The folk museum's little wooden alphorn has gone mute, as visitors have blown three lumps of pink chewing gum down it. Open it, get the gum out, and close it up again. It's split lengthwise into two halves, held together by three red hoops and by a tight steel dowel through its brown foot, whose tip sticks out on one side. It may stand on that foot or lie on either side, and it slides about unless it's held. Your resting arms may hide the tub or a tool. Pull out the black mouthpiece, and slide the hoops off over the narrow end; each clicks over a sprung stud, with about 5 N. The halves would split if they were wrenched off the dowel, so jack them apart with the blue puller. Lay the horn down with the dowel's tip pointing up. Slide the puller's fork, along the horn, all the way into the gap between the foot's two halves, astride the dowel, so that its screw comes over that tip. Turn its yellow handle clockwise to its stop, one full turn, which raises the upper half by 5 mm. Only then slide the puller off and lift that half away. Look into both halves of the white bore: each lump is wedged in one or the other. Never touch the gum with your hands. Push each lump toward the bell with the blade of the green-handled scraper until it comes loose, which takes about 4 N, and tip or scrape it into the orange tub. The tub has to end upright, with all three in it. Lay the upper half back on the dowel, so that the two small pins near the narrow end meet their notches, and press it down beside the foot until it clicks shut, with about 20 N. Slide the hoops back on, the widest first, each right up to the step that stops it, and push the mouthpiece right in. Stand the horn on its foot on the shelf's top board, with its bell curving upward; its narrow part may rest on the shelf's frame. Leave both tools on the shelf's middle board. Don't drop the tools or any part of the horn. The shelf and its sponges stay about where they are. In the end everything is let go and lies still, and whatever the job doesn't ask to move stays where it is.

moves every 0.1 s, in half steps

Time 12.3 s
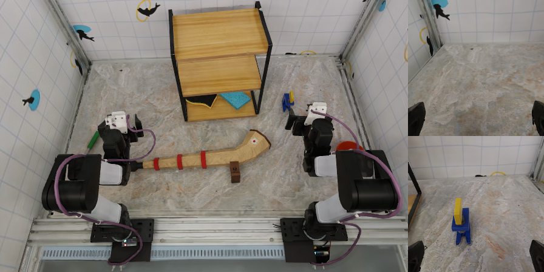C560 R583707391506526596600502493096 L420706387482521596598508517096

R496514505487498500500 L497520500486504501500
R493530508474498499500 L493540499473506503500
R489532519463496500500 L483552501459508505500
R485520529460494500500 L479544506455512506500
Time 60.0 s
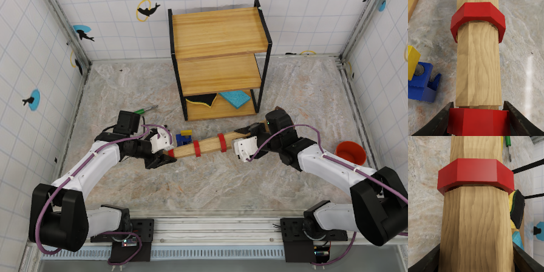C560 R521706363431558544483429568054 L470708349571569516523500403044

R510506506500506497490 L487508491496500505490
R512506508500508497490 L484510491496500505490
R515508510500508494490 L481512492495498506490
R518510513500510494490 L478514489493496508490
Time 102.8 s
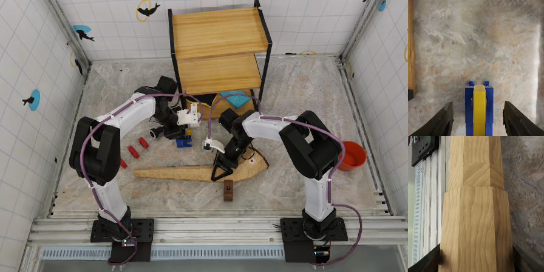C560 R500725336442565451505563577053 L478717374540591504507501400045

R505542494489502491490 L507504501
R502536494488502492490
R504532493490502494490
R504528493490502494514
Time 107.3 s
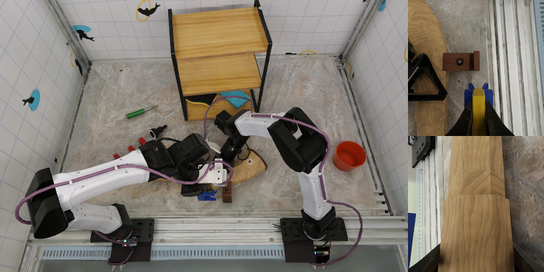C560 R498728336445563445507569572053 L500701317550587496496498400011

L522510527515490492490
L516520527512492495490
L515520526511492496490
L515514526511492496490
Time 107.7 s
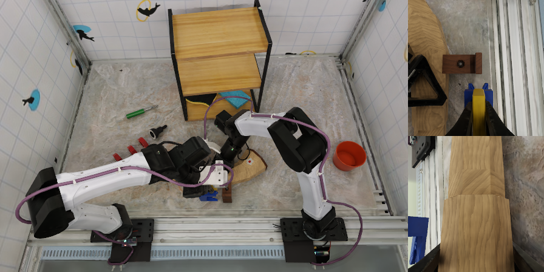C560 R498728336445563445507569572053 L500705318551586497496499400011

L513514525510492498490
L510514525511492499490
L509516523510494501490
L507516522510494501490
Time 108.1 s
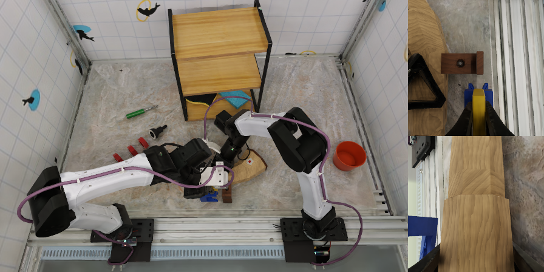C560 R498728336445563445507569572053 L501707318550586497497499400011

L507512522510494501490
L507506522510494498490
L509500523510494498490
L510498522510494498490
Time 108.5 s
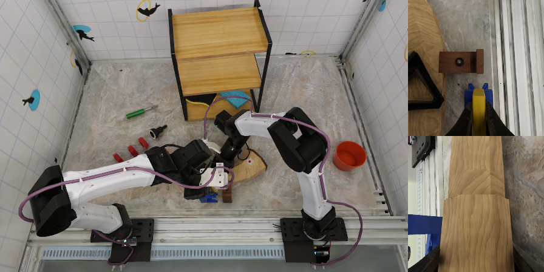C560 R498728336445563445507569572053 L500709318550587497497499400011

L509498521510494498490
L509498521510494498490
L507498519508494499490
L504500514507496501490
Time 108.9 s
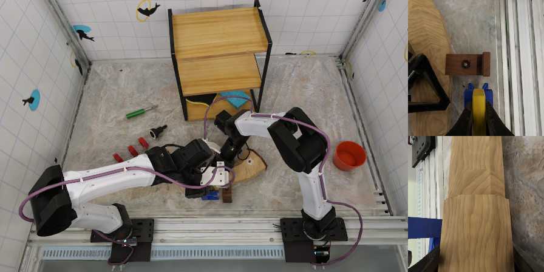C560 R498728336445563445507569572053 L501709320550586501498502400011

L502498510
L502496504
L502496501
L503496500
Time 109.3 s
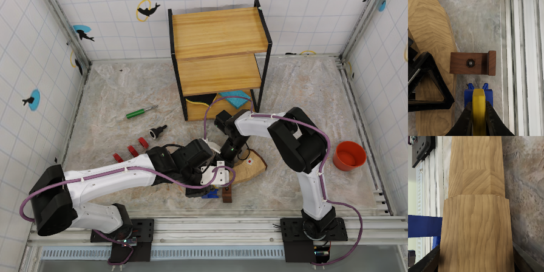C560 R498728336445563445507569572053 L501709321550587503500503400011

L504496498
L504496498
L503496500
L503496500
L503496500
L503496500
L503496500
L503496503500502500490
L505496504499506502490
L506494508499508502490
L505494510499510504490
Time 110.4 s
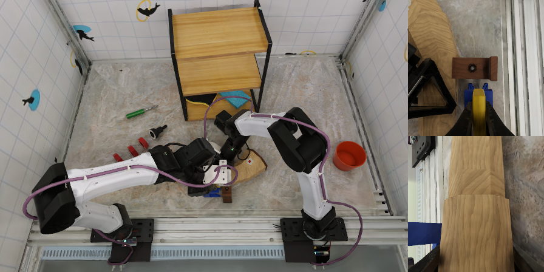C560 R498728336445563445507569572053 L503708322550587503498504400011

L503496508499512504490
L499498507496510505490
L494500500496508505490
L491502495495508503490
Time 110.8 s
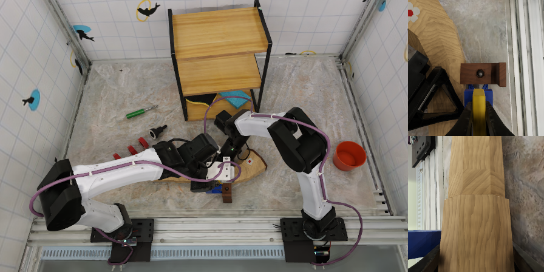C560 R498728336445563445507569572053 L505708324549587503497505400011

L489502491495508503490
L489502491495506503490
L489502491495506503490
L491502492493506502490
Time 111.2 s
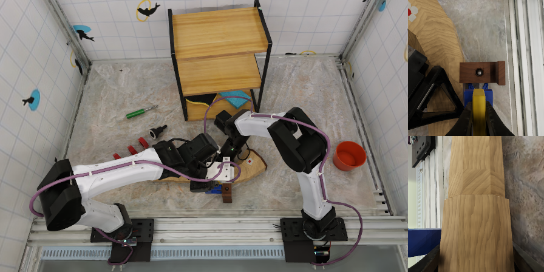C560 R498728336445563445507569572053 L504708324549587502496505400011

L492502493494504500490
L495500493
L498500493
L498500496
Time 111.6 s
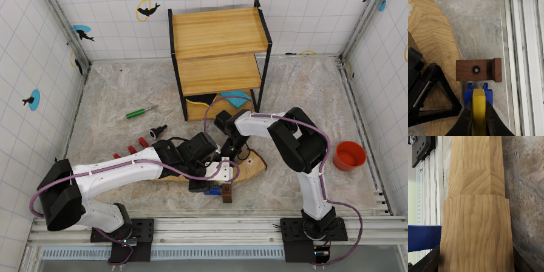C560 R498728336445563445507569572053 L504708323548588500494503400011

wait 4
L499502502
L499502502500500503490
L499504502
L497506503
L499506504
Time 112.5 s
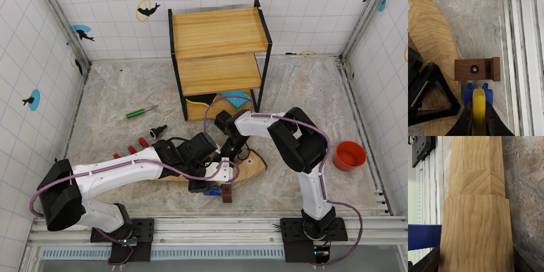C560 R498728336445563445507569572053 L503708323548588499494502400011

L499506504
L500504503
L500506503
L500504503
L500504503
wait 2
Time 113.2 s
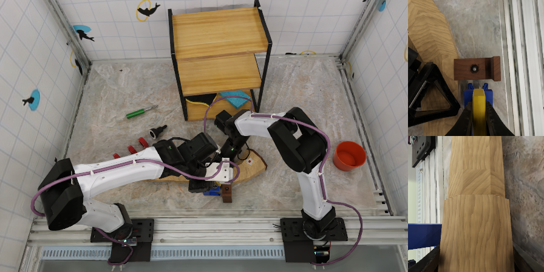C560 R498728336445563445507569572053 L503709323547588499493502400011

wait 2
L499498504
L500498506
L500498506500498500490
L499500504
hold
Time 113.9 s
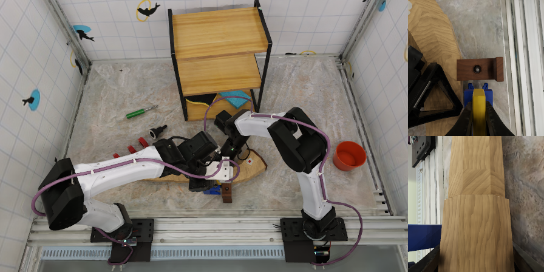C560 R498728336445563445507569572053 L503708324548588499494502400011

hold
L503500500
L508500499
L513498500
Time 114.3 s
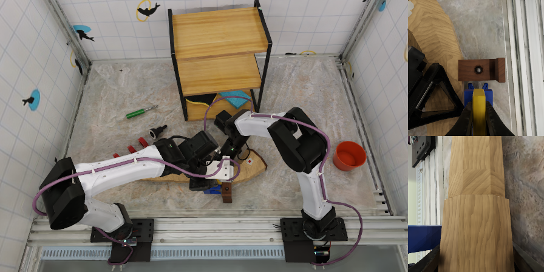C560 R498728336445563445507569572053 L504708324547588499494502400011

L517498499500502500490
L520498498
L521498497
L527494497501500496490
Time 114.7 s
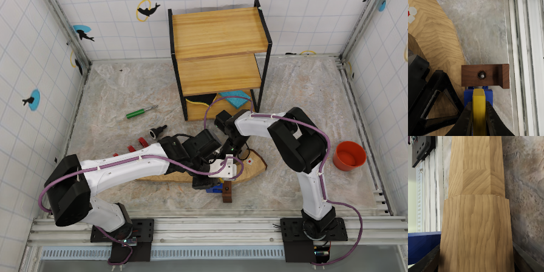C560 R498728336445563445507569572053 L506709325547588499494502400011

L531490495502498494490
L535488496505496491490
L540486500503494490490
L541484501505494488490
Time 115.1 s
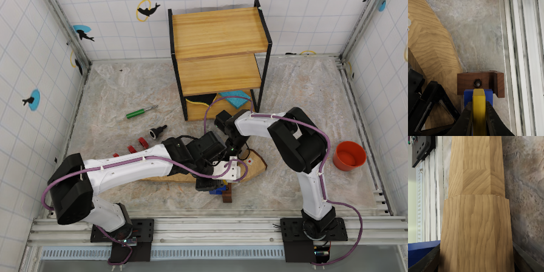C560 R498728336445563445507569572053 L509708324547588498493502400011

L543482502506494487490
L540482503506494487490
L540482503506494487490
L534482503505494488490
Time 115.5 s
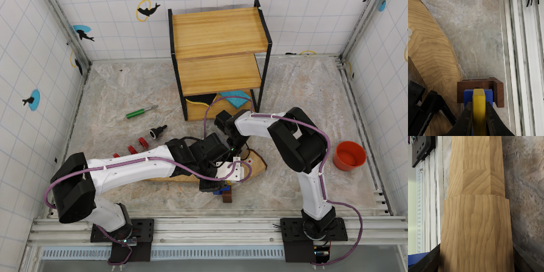C560 R498728336445563445507569572053 L511708323548588499494503400011

L530482505505496488490
L526484504503496490490
L525484505503496490490
L520486504504496493490
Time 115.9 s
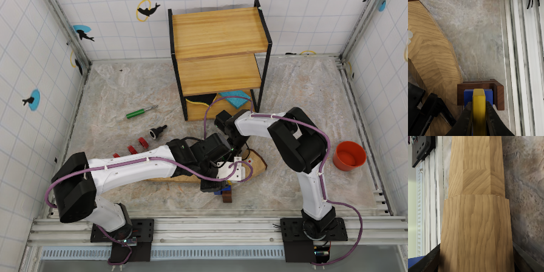C560 R498728336445563445507569572053 L512708323548587500494503400011

L513490503502496494490
L509494502503496497490
L504496501
L502500501503496500490
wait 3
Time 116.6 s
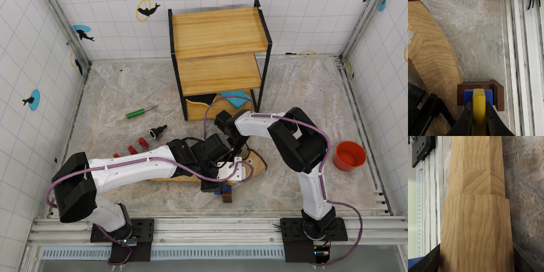C560 R498728336445563445507569572053 L512708323548588500495503400011

hold
hold
hold
hold
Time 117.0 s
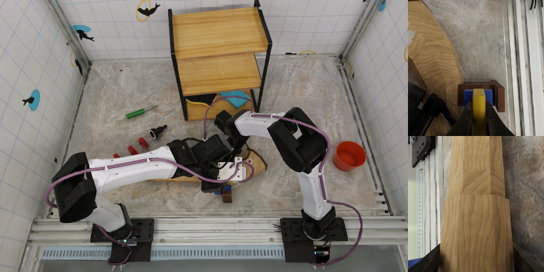C560 R498728336445563445507569572053 L512708323548588501496504400011

hold
hold
R500500500500500500514 L500498500500500500530
L500498500500500500530
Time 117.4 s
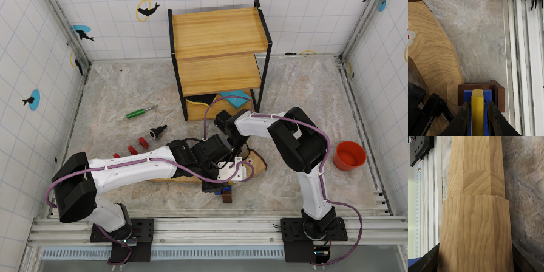C560 R498729337445564446505567574060 L513708323548587502496504400029

L498500499500500500522
R500494494493504499491 L496500499
R500496494491506498490 L496502499
R498494493491506498494 L494502498
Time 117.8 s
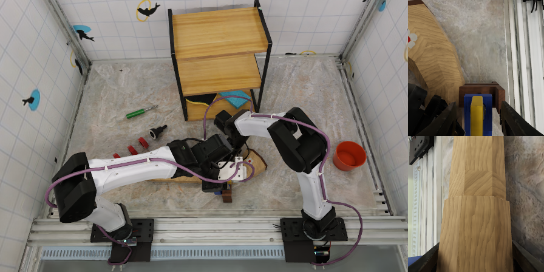C560 R498729337445564446504567574057 L513708324549587502497504400040

R498496496494504498500 L494502498
R498498496494504498500 L494502498
L494502498
R497496497495506503500 L494502498
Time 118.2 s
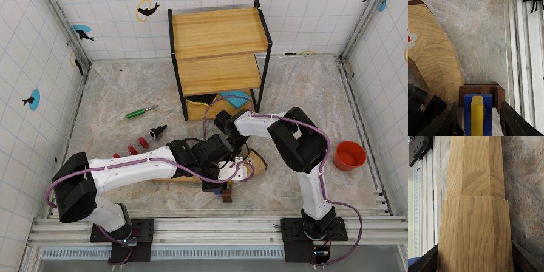C560 R498729337445564446507568573056 L513708324549587502497504400040

R496494499491508508500 L494502498
R493492499490510512500 L484506497498498517500
R492490501487510515500 L475510495497498529500
R494488500488510514500 L477508496499498528500
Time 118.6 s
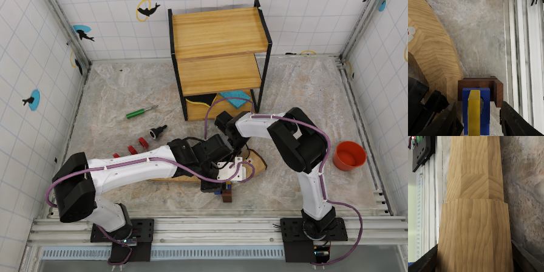C560 R497729337441560446507570571056 L511707323545590502497504400040

R498490499487510512500 L484510497497498537500
R500494497485512514500 L480518496497498547500
R505496494485512511500 L484514497497496556500
R508500491486510507500 L479514497497496558500
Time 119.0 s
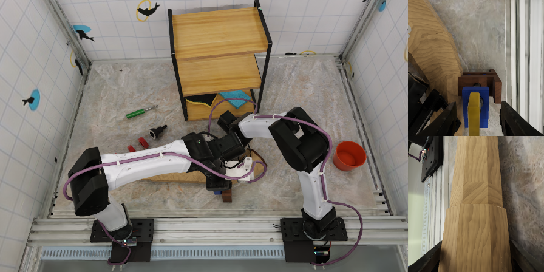C560 R496728338434554447506574567056 L513706323529596502496504400040

R510504488487506502500 L479514497497496550500
R512506486490502499500 L479516497497496540500
R512506486491500498500 L481518497498498533500
R513508485493500496500 L489516498499498526500
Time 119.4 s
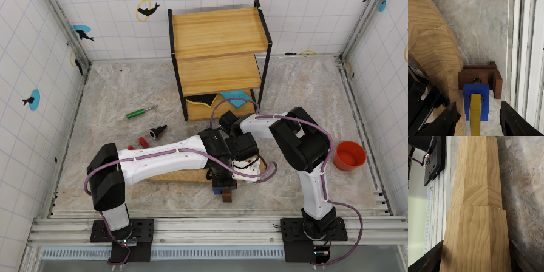C560 R496727338433552447505575566056 L513705323516599503496503400040

R513508485493500496500 L490516499499498520500
R513508485493500496500 L487516500497498516500
R512508486494500495500 L487516500498500514500
R510508488495500493500 L490516499497500513500
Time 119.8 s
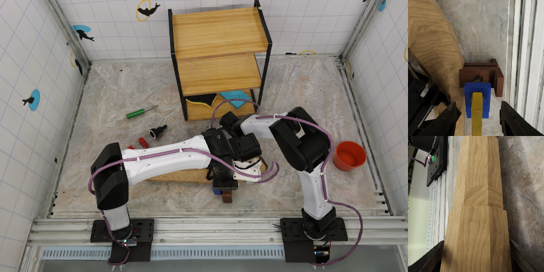C560 R496727338432550447505576565056 L513706323513599503496503400040

R510508488495500493500 L493514499498500511500
R510508488495500493500 L493516499498500511500
R510508488495498493500 L493514499498500509500
R510508488495498493500 L493508499499500507500
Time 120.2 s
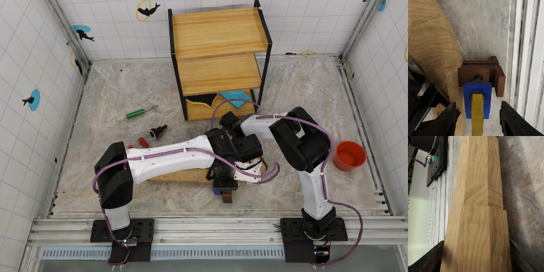C560 R496727338432550447505576565056 L512707323509600502496502400040

R510508488495500493500
R511508491495500493500
R509508489495500493500
R509508492497498495500
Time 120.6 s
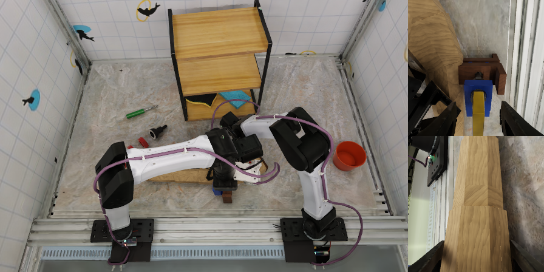C560 R496727337432550447505576565056 L512707323508600502496502400040

R509508492497498495500
R509508492497498495500
R509508492497498495500
R508508494
R507508495
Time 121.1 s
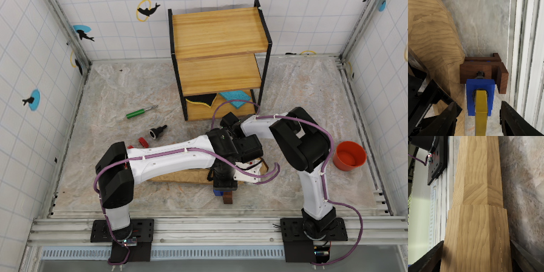C560 R497727337433550446506577563056 L512707323508600502496502400040

R503506497
R501506498
R501506498
R500506500
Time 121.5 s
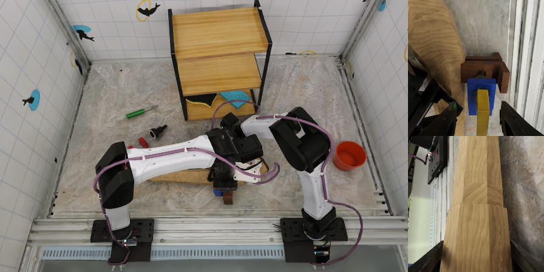C560 R497728336433550445507577563056 L512707323508600502496502400040

R500506500
R500506500
R500506500
R500506500
R502504501
R502504501
R500504500
R500504500 L500502497500500500484
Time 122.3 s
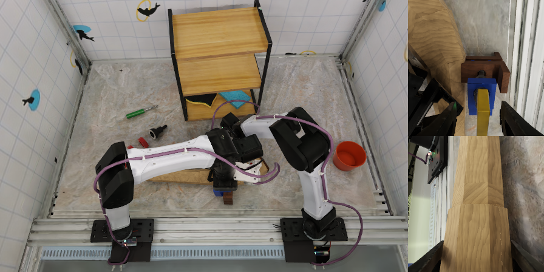C560 R497728336433550445506577563056 L512707323508600502496502400040

R500504500 L498504496499500502484
R500504503 L497506495499500502492
R500504503 L494508495
R499504502 L494508495499500502475
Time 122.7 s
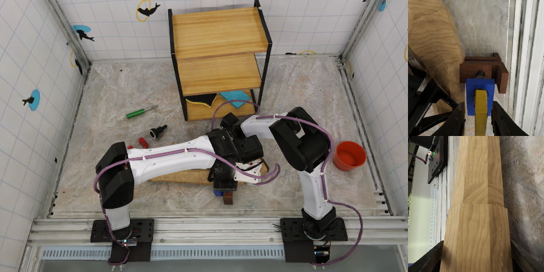C560 R497728336433550445506577563056 L512707323508600502496502400017

R500504500 L494508495499500502475
R500504500 L494508498499500502492
R499504502 L493508499499500502492
R500504503 L493508499499500502492
R500504503 L493508499
R500504500 L493508499
R500504500 L493508499503532503492
R499504502 L494506498505564504492
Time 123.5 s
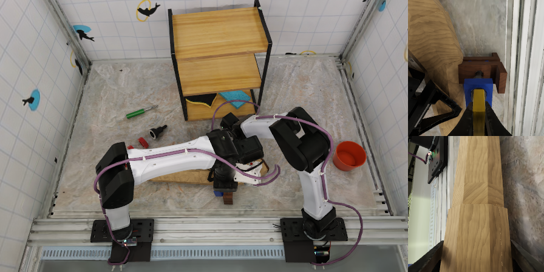C560 R497728336433550445506577563056 L512708322508600502491502400009

R500504503 L494506498507592504492
R500504503 L493506499507606504492
R499504502 L493506499509614502492
R500504500 L496506499510616503492
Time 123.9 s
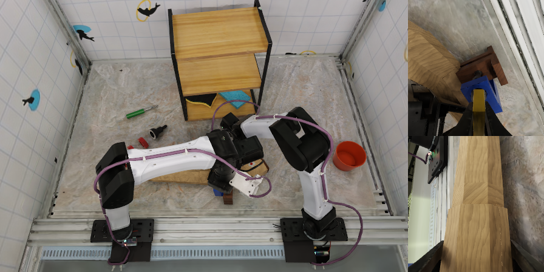C560 R497728336433550445506577563056 L512708322508600502447506415009

R499504502 L494506498506588502492
R500504503 L496506499503556503492
R500504503 L496504499502532501540
R499504502 L496504499502518501540
